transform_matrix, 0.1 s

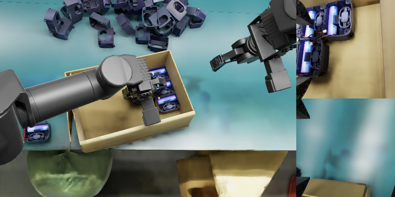R 531 -304 192, 20 5 -98, -28 96 0, 107. L 510 -69 29, 25 -14 -96, -24 95 -20, 99. Camera 144 -7 850, 38 -8 -92, -1 -100 8
right matrix: -0.939 -0.281 0.197 0.531 -0.276 0.960 0.054 -0.304 -0.204 -0.004 -0.979 0.192; gripper: 0.107
left matrix: -0.937 -0.243 0.252 0.510 -0.285 0.948 -0.141 -0.069 -0.205 -0.204 -0.957 0.029; gripper: 0.099

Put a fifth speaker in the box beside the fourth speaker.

right gripper: 0.108
left matrix: -0.937 -0.243 0.250 0.509 -0.284 0.949 -0.139 -0.070 -0.203 -0.201 -0.958 0.028; gripper: 0.100
